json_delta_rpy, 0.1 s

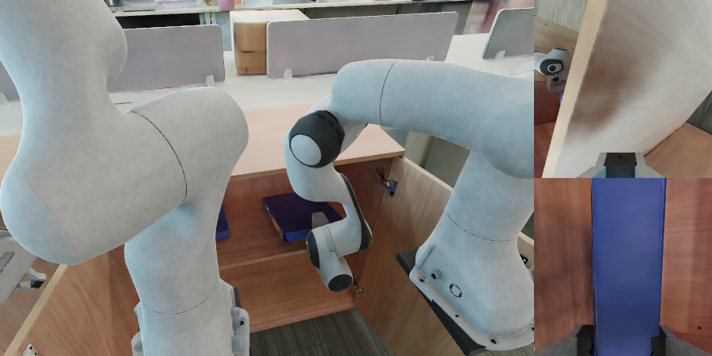R 444 -161 100, 95 -12 -28, 28 0 96, 34. L 212 559 371, 24 -63 -74, -25 70 -67, 0. Camera -304 201 941, 78 -20 -59, -24 -97 0

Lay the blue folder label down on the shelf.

{"right": {"grip": 0.00}, "left": {"position": {"x": 0.2, "y": 0.1, "z": 0.3}}}
